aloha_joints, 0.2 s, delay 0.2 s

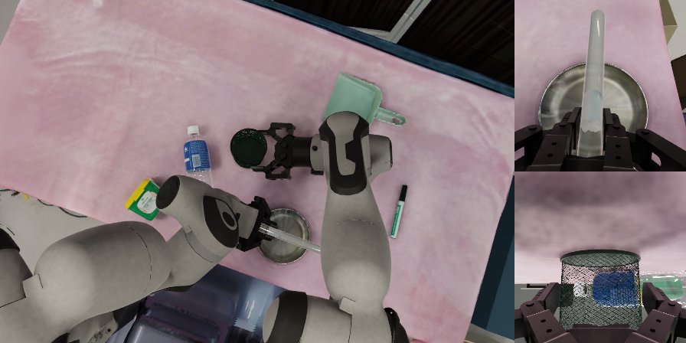R joints 8 53 5 -90 62 105 -7, 550 74 39, -37 83 -42, -91 -41 1, 77. L joints -12 16 -20 -143 -99 155 100, 393 -50 70, 10 -63 -77, -99 -16 0, 19. Camera 391 -17 1154, 10 6 -99, 49 -87 0
[-0.209, 0.275, -0.344, -2.489, -1.730, 2.700, 1.747, 0.23, 0.132, 0.932, 0.090, -1.579, 1.078, 1.840, -0.125, 0.91]

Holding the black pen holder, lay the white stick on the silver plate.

[-0.211, 0.328, -0.338, -2.465, -1.782, 2.707, 1.819, 0.00, 0.135, 0.935, 0.088, -1.576, 1.080, 1.840, -0.127, 1.00]
